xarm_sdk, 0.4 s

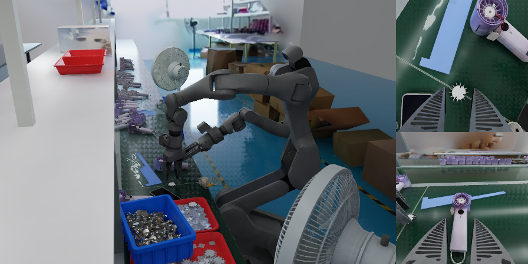R 350 -106 70, 84 11 -53, 13 -99 0, 57. L 394 74 35, 9 -11 -99, -77 -64 0, 57. Base. Camera 286 1575 816, -1 -94 -34, -100 1 0
right.set_servo_cartesian([349.9, -105.6, 69.6, 179.8, -58.3, 7.7])
right.set_gripper_position(403)
left.set_servo_cartesian([394.2, 73.6, 34.8, 179.7, -8.0, -50.0])
left.set_gripper_position(404)
base.move(0.0, 0.0, 0.0)

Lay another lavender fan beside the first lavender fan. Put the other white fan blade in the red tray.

right.set_servo_cartesian([349.6, -105.9, 69.6, 179.7, -58.2, 7.9])
right.set_gripper_position(410)
left.set_servo_cartesian([393.0, 72.9, 27.3, 179.6, -8.0, -49.9])
left.set_gripper_position(410)
